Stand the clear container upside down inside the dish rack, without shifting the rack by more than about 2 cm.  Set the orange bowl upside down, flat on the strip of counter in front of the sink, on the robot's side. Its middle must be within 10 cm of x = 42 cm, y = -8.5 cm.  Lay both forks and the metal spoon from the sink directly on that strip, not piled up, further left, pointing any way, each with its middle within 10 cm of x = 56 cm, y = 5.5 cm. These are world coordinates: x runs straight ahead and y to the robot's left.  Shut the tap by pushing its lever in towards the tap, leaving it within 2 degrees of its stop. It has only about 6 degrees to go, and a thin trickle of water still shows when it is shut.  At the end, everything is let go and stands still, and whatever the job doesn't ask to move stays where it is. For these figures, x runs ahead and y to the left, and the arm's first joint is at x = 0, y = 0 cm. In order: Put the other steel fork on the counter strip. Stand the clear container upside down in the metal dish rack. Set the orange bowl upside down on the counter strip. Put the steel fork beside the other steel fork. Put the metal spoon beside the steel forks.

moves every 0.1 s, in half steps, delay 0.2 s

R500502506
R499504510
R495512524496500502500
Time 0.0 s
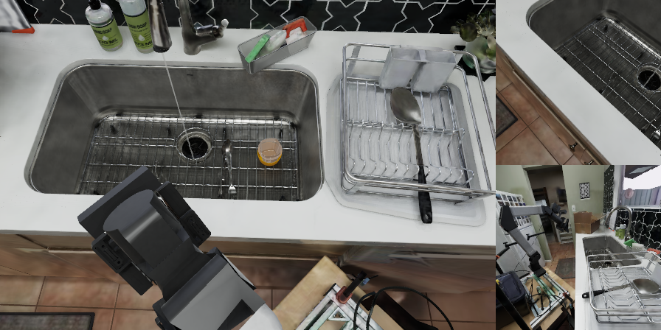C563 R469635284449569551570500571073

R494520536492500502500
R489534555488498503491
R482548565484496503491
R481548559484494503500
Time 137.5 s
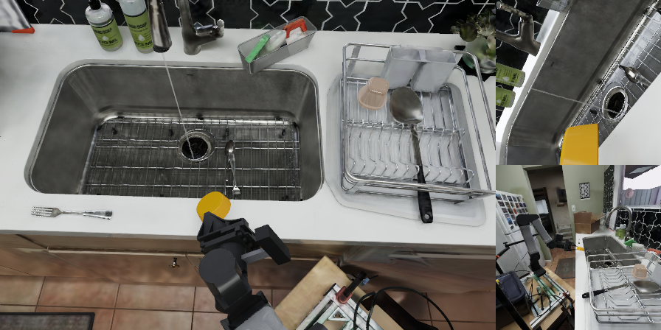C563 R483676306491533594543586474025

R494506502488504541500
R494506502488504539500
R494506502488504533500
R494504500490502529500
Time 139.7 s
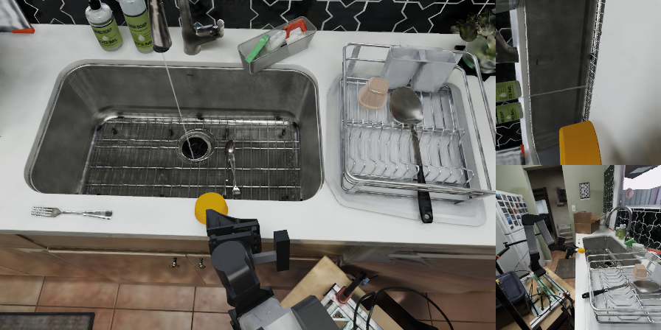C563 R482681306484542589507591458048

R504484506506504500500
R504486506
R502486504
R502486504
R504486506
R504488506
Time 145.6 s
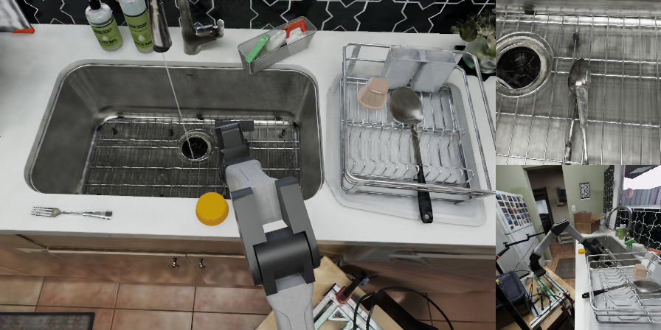C563 R493712352488579560599508509019

R506556496494496492500
R506552498494496492500
R506550502494496492500
R504548502494496492500
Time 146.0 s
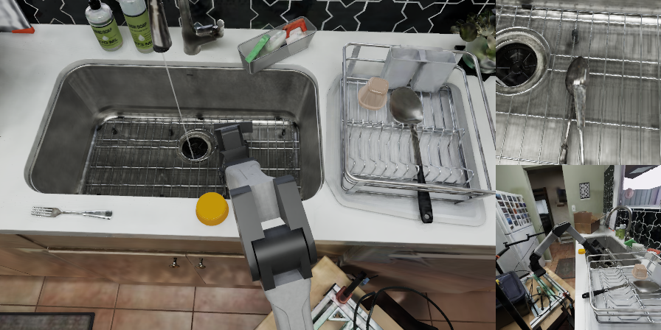C563 R494715352489580559599506510019

R504546496494496494500
R506542492494498494500
R506540492494498496500
R506540492494498496500
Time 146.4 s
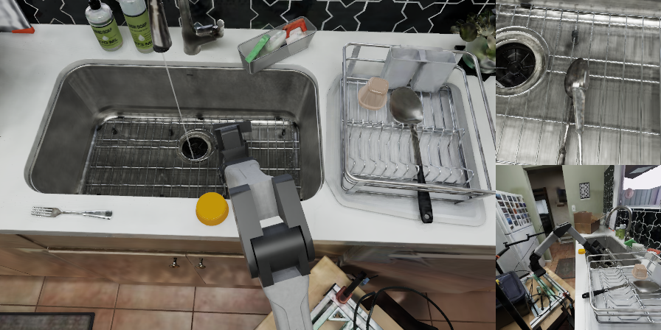C563 R494717354490580559599504512019

R503540490494498496500
R503542490492498496500
R503536490494500496500
R504520494
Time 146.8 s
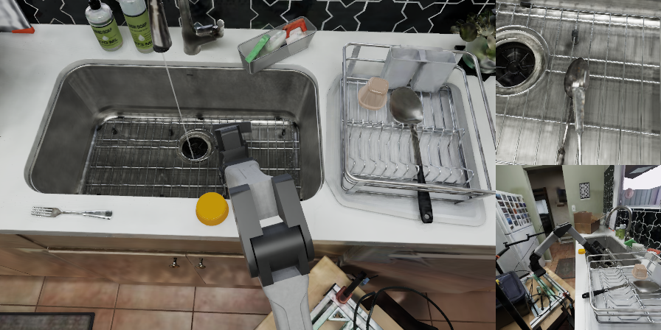C563 R494718354490580559599503512019

hold
R500496502
R500496502
R498496502
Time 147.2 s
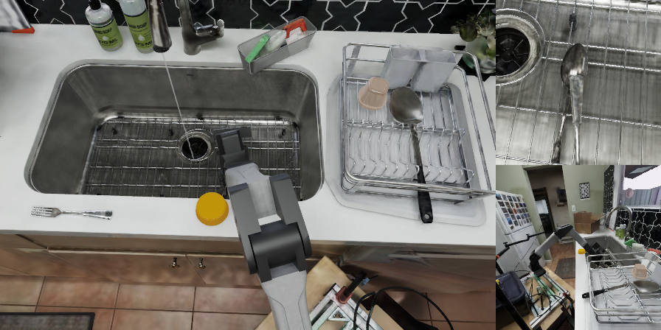C563 R494722352491582557599503512019

R498496502
R498496502
R498496502
R498496502
hold
R498500504
R500504508
R501514516
R501528518
R504554528
R504570536492500498500
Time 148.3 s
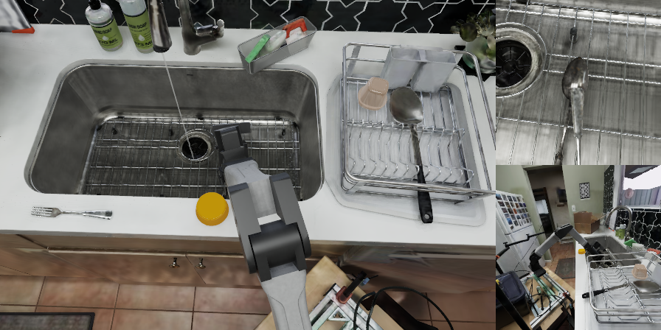C563 R494721356491580559599503512019

R503558522494498498500
R505552522
R505544526
R506542532
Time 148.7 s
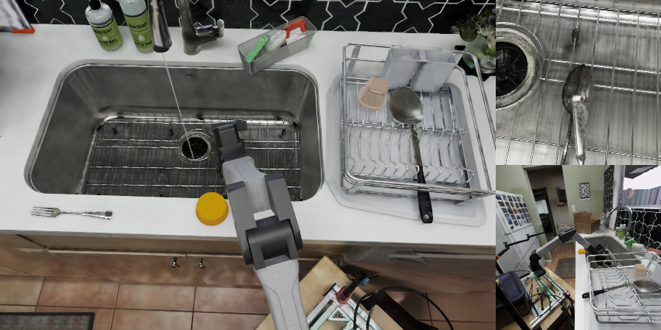C563 R492729361491581558599502513019

R509540516
R508540506
R508540502
R508534500
